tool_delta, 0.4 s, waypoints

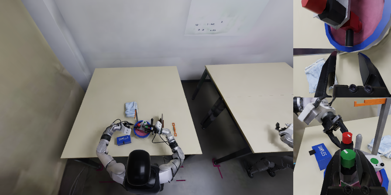R -20 902 398, -96 0 29, 29 4 96, 22. L -143 955 427, 69 65 33, -29 66 -69, 35. Camera 1072, -1 79 62, 100 2 0

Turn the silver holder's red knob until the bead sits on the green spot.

R500500500500500500478 L502498437523537468501
